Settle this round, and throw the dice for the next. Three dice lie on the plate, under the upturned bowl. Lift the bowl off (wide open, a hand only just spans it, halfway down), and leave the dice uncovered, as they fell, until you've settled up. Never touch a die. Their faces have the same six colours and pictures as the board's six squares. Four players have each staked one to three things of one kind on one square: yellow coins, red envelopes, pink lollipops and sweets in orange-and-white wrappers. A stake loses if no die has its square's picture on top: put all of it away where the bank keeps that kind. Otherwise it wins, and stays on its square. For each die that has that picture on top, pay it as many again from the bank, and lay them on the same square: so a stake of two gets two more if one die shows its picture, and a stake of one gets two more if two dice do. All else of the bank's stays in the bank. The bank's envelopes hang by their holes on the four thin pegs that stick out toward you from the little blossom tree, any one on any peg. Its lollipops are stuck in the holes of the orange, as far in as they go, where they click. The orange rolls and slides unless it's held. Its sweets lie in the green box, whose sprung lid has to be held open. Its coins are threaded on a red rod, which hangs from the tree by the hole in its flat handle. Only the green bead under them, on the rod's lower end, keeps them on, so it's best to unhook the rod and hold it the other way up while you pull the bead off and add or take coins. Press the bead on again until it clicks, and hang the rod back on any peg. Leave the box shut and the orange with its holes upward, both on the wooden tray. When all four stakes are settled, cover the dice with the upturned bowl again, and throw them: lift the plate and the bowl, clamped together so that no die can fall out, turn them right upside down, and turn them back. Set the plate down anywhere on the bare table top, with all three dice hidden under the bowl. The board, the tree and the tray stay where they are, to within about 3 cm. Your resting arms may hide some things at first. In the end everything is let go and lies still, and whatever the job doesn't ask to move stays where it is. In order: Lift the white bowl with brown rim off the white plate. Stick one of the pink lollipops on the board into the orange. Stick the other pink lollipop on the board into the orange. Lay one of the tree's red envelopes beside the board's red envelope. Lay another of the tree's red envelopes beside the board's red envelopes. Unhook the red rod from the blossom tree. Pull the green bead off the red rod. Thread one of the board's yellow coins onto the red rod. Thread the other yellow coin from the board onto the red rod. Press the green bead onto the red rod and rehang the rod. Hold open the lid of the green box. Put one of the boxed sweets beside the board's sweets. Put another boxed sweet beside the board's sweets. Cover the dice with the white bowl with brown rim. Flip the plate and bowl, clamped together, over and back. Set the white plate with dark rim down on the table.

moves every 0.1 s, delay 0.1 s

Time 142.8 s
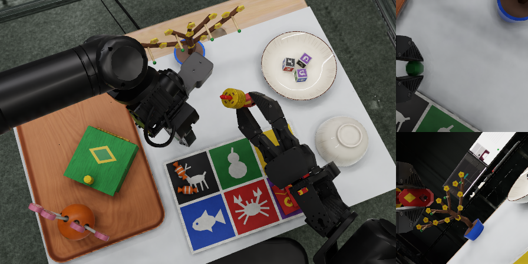C575 R525677315450500586434564461028e612643199 L491706306504600502576498435024e419611274

L514451503508509485490
L514451501508510484490
L514450501508510485490
L514450501509509485490e476495483
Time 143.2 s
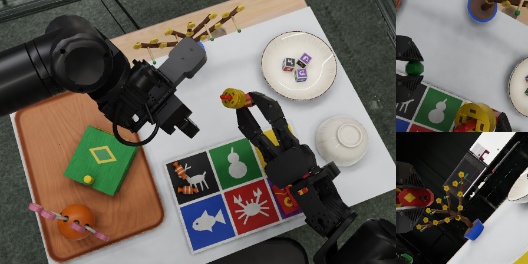C575 R525677315450500586434564461028e612643199 L496686307527596511565491424024e408606268

L514450502509509485490e477497482
L514451499508509485490
L514451500508509485490
L514456501508509485490
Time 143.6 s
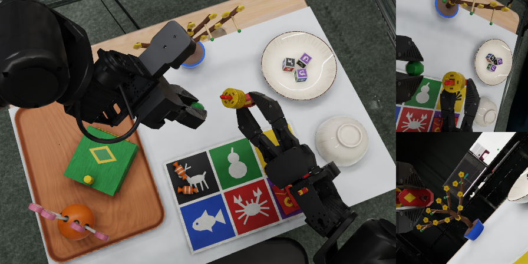C575 R525677315450500586434564461028e612643199 L502666307549585518552488415024e399603262

L513460501508508486490
L510477500505505492490
L508492501502502497490
L508499500501502497490
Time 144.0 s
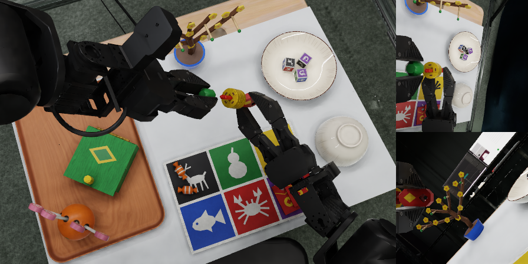C575 R525677315450500586434564461028e612643199 L506656308560577520544489411024e395602257

L505499501
L502502499
L502502499
L502502500
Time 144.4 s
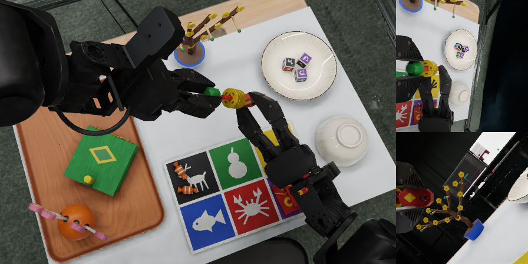C575 R525677315450500586434564461028e612643199 L508656308562576520542489410024e395602257

hold
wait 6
L501501500
L502503500
L504505500
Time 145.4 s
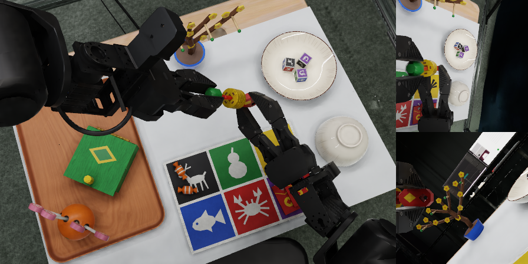C575 R525677315450500586434564461028e612643199 L508657309562576520542489410024e396603258

L506507501
L506507501
L506507501
L505507502
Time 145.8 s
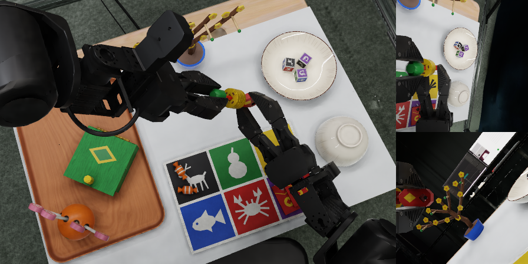C575 R525677315450500586434564461028e612643199 L511659309562576520542489410024e397604259

L505507501
L504505500
L504504501
L504505501
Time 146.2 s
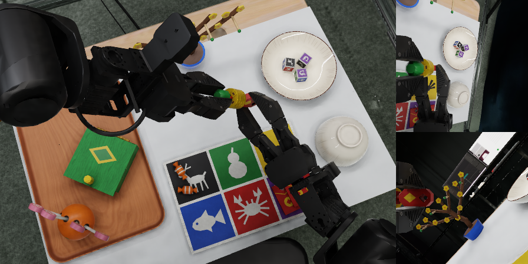C575 R525678315450501586434564461028e612643199 L512661310562576520542489410024e399606260

L504505500
L503504500
L502503500
L502502500
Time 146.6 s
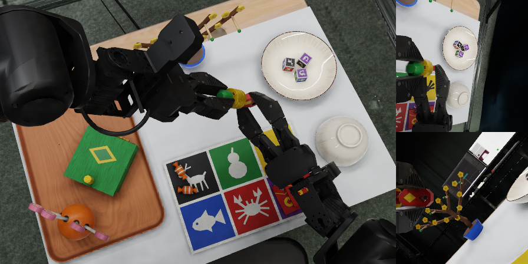C575 R525678315450501586434564461028e612643199 L513663310562576520542489410024e400606261

hold
R499498499
R498498499
R498498499
R498498499
R498498499
R498498500
R498498500
R498498500
R499499500
R499499500
R499499500
R499499500
R499499500
R499499500 L500500499500500500521
R499499500 L500499499500500500521
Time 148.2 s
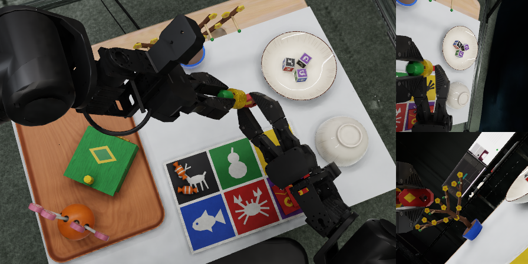C575 R525678315450501586434564461028e612643199 L514663310562576520542489410025e399606261

R499500500 L493492498500500500518
R506506503 L486484496500500500507
R505504502 L474484498500500502490
R504503501 L467488497500500504488
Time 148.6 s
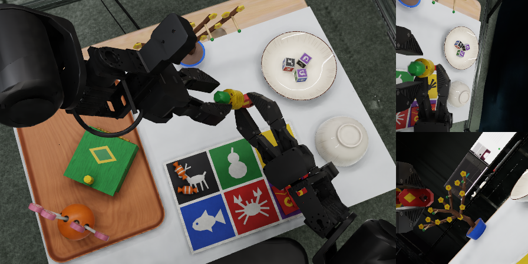C575 R524677315449500586434564461028e612643199 L508660308562576519542488410041e396604258

R502502501e496502496 L473491498500500503491
R501502500e495502495 L474499499500500503500
L468507500500500505500
L465511499499500507500
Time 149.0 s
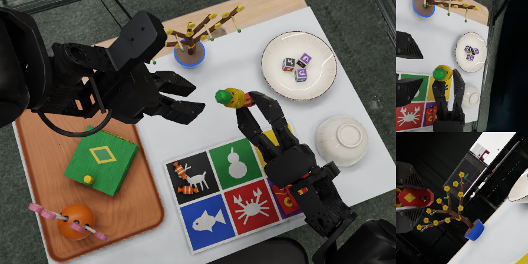C575 R525677315450500586434564461028e611643198 L498659308558579519543490410032e392600253

L480506499499500504500
R500500500502499496490 L479506499499500503500
R500500500505499492490 L470510499499500505500
R500499500506500491490e498501498 L464512500499500507500
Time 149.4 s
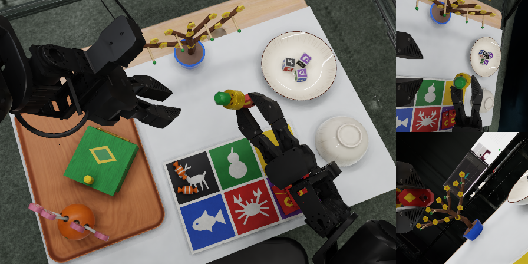C575 R525678315449500586438569463028e611643198 L485664307551584517543492410032e388598249

R499498500503500495490e496502497 L479506499499500504500
R499499500506500489490 L479506499499500503500e495502490
R500498501512500479490 L471510498499500505500e493501487
R498497500513500477490 L465513498499499506500
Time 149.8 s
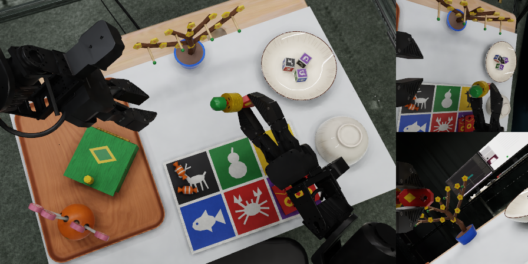C575 R525678315449501586454584472028e611643198 L474668306546588515543493410032e386597244

R498496501508500487490 L479507498499500504500
R498498500509500486490 L479508498499500504500
R499498501513500477490 L471510499499500505500
R498499500514500474490 L465512499499500506500
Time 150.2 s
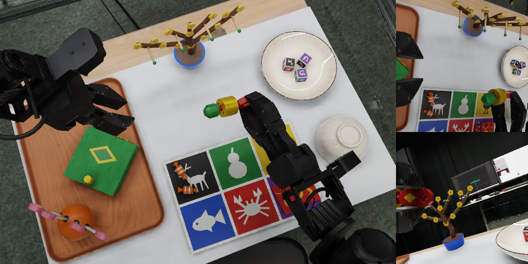C575 R525678315450500586475596485028e611643199 L465671305540590514543495410032e384596241

R498499500508500485490 L479506500499500503500
R499500501508500485490 L479506499499499503500
R500500502513500477490 L470509500499500505500
R500500501514500475490e494504499 L465512499498500506500
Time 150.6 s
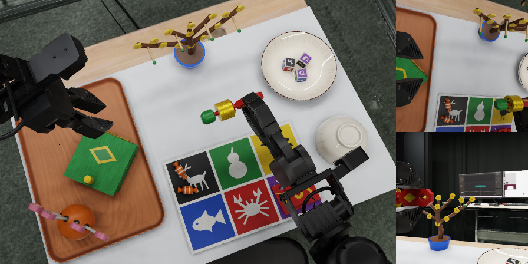C575 R525677315449500586509599506028e611644200 L452676305534593512543496410032e382595236

R499501500508500485490e494503497 L479507499499500504500
R501501501508501485490 L478507499500499504500
R502501501512501477490 L470510499499500505500
R500500501514500475490 L465513498498500506500
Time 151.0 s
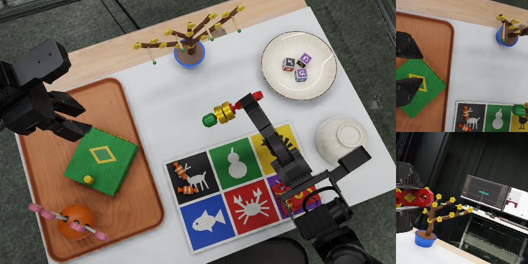C575 R525677315449500586538590522028e609645200 L441680304527596511543498410032e381594233

R500500501509500485490 L479508498499499503500
R500500502509500484490 L479507498499499503500
R500499502513501477490 L470510499499500505500
R501499502513501477490e496502501 L467512498498499506500
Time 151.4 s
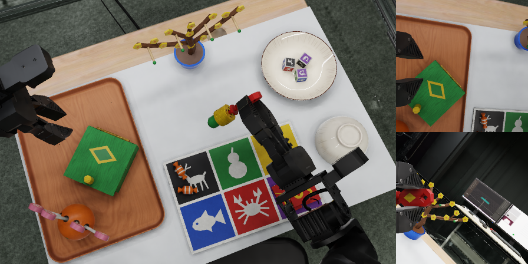C575 R524677315449500586562570537028e609645202 L431684304521597509543500410032e380594231

R501500502510500482490 L474510497498499505500
R503500502508501485490 L480507498499500503500
R500502506505501489490 L488504499
R497502511502501493490 L495501499
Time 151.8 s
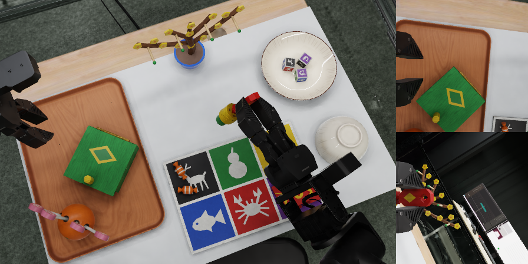C575 R524678315449501586574550544028e608646203 L423687303516598508543500410032e380594229

R492503521503503490490
R488505528504503486490
R486505532504503484490
R486505533504504483490
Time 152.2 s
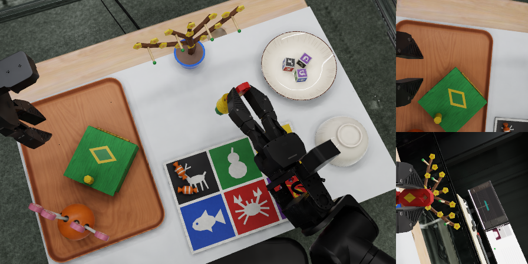C575 R520682324453508588585531543028e604649209 L422687303516598507543500410032e380594229

R485504533504503483490
R486503530504503485490
R491500522504502491490e484506513
R492500517502501494490e485505509
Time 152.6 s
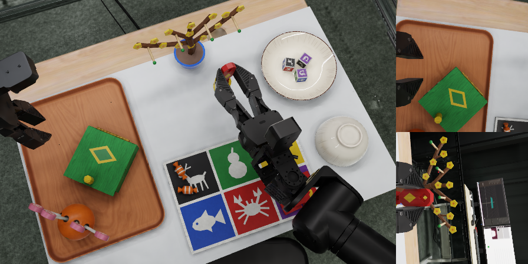C575 R514685335457512590590510542028e597652218 L422687302516598507543500410032e380593229

R495502517501502494490
R495497517502502495490
R495498513502502496490
R496498509
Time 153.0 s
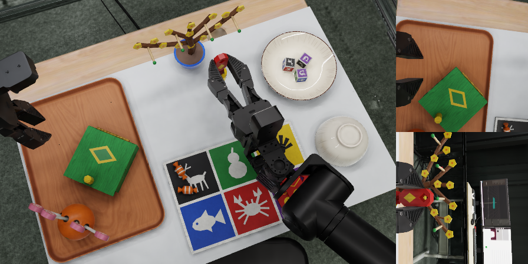C575 R512686340460514591592502540028e593653221 L422687302516598507543500410032e380593229

R497499508
R498498508
R497497509501500499490
R497497509
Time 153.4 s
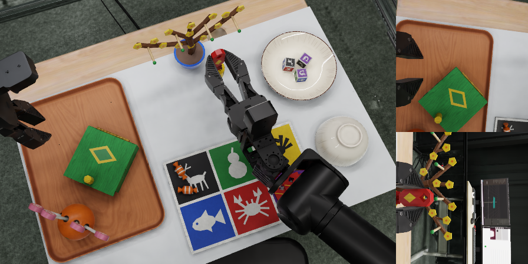C575 R511687343461514591592501540028e591653223 L422687302516598507543500410032e380593229

R498497507
R498498504
R499498503
R499497503
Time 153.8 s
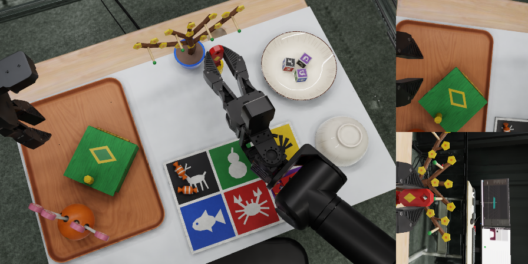C575 R510687344461514591592501540028e590654224 L422687303516598507543500410032e380593229

R499497502
R499497502
R500497501
R500497501
R500498501
R500498501
R500498501
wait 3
R500499502
R500499503
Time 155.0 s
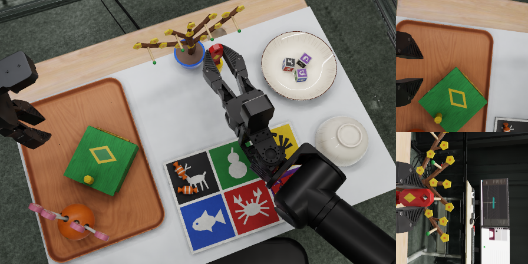C575 R510686345461514591592501540028e590654225 L422687303516598507543500410032e380593229

R500500505
R500501506
R499502506
R499502506
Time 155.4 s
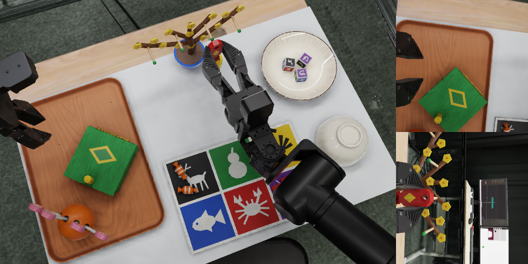C575 R509685347461513591592500540028e589654226 L422687303516598507543500410032e380593229

R498502506
R498502506
R498503506
R498502506
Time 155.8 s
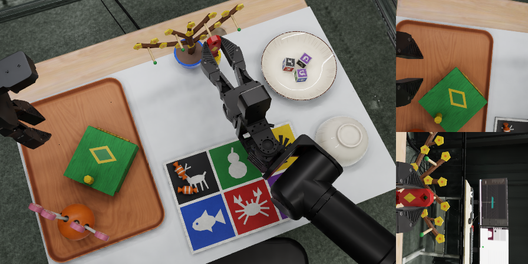C575 R509685349461514591592500539028e588654228 L422687303516598507543500410032e380593229

R498501506
R498501506e500498510
R498501506e501497510
R497500506
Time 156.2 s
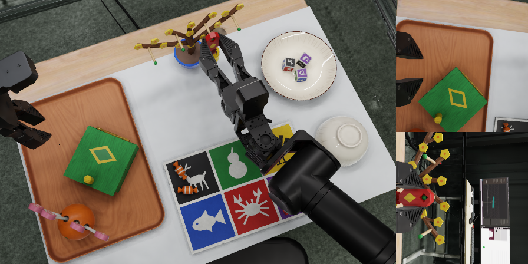C575 R508685352461514591592500540028e586653230 L422687303516598507543500410032e380593229

R497501505
R497501505
R497503504
R498503503
